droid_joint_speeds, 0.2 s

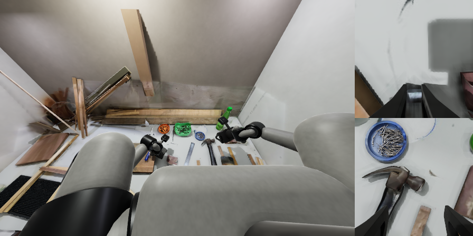R joints -11 73 -38 -126 63 36 15, 432 -220 125, 46 21 -86, 43 -90 0, 56. L joints 13 44 -21 -126 25 72 1, 367 173 13, 21 -12 -97, -51 -86 0, 14. Torso joints 709. Base. Camera 63 61 677, 70 0 -72, 0 -100 0

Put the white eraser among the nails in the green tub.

[0.00, 0.00, 0.00, 0.00, 0.00, 0.00, 0.00, 0.37, 0.01, 0.00, 0.03, -0.09, 0.02, 0.13, 0.04, 1.00, 0.000, 0.000, 0.000, 0.00]
